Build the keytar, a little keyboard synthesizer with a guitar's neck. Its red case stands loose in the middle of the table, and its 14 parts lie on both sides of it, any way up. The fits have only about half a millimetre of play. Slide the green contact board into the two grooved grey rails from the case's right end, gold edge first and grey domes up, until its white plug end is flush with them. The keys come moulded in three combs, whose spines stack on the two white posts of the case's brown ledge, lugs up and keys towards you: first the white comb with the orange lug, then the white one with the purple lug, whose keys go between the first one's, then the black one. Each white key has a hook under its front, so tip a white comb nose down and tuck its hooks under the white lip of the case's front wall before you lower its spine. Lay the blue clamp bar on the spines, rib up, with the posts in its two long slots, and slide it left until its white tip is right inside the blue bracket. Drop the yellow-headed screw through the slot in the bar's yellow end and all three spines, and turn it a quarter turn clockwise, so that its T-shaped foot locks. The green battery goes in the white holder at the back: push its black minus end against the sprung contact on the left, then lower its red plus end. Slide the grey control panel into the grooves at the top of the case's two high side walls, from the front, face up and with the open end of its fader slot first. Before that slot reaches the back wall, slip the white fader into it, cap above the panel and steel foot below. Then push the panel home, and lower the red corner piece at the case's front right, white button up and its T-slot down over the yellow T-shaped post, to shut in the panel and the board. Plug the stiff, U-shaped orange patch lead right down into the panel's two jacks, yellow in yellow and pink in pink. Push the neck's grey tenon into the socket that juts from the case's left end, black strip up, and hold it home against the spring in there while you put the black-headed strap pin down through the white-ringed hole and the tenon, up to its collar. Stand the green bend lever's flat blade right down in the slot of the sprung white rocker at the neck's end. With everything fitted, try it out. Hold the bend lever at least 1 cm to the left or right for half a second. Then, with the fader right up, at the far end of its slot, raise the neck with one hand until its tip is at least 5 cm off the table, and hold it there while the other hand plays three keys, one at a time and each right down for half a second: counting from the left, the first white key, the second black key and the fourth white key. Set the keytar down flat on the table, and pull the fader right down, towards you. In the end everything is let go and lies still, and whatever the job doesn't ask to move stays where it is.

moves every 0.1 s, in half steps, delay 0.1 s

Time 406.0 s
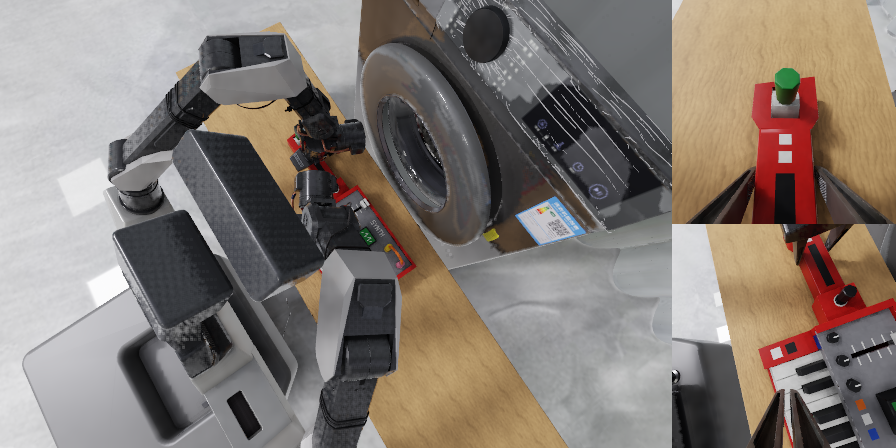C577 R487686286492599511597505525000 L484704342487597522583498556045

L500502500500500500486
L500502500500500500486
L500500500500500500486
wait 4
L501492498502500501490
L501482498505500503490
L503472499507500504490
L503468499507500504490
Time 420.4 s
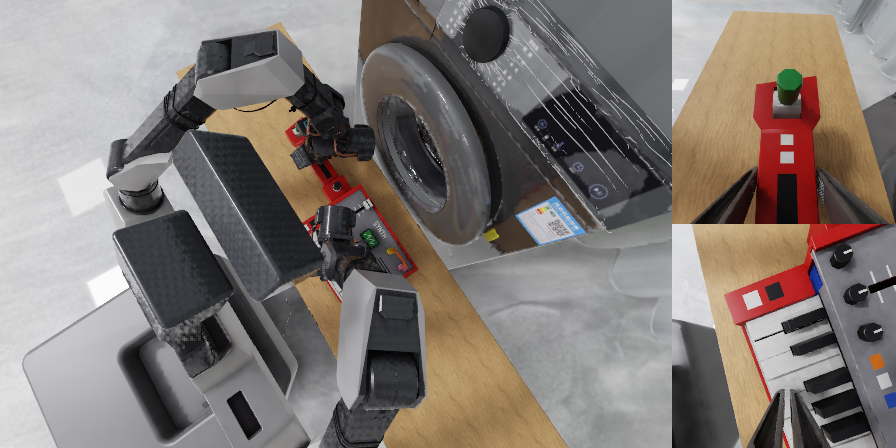C577 R495694272494599509597504524000 L485692341480593531583499556043

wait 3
R500506500
R500512500
R501514498
R501516498
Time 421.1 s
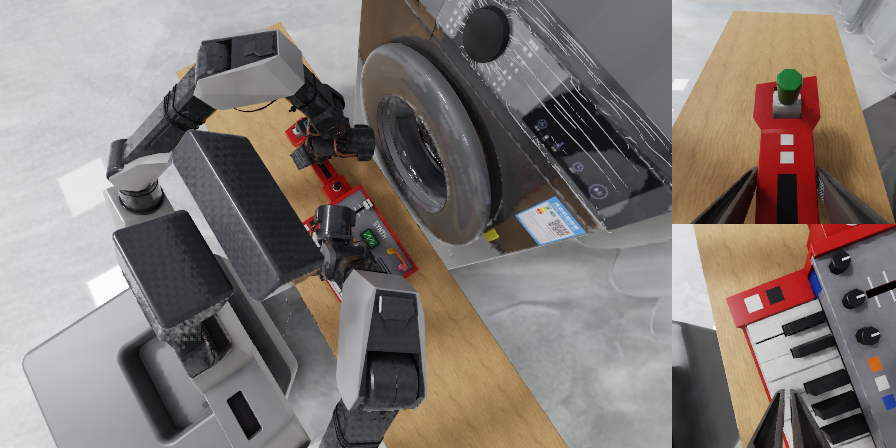C577 R495694272494599510597503524000 L485692341480593531583499556043

R501516498
R501516498
R501516498
R501518498
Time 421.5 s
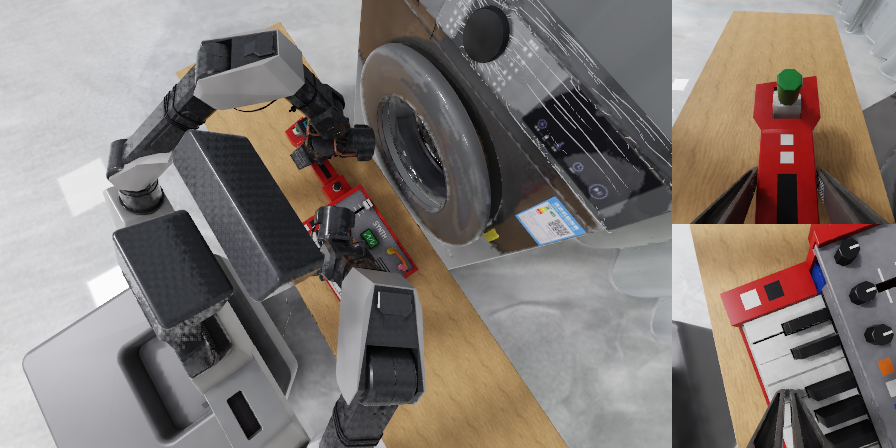C577 R495696272494599510597503524000 L485692341480593531583499556043

R501518498
R499518497
R499514497
R502510497
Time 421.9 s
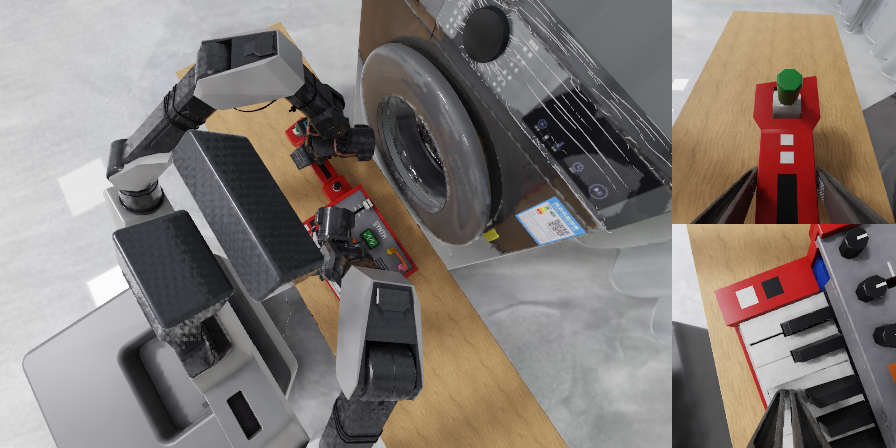C577 R495698273494599510597503524000 L485692341480593531583499556043

R502510497
R501510496
R501510496
R502510497
R501510496
R501510496
R502510497
R502510497
R501510496
R501510496
R501510496
R501510496
R502510497
R502510497
R501510496
R501498496
R503486495
R503476495
R502468497
R501466498 L499510502498500499490
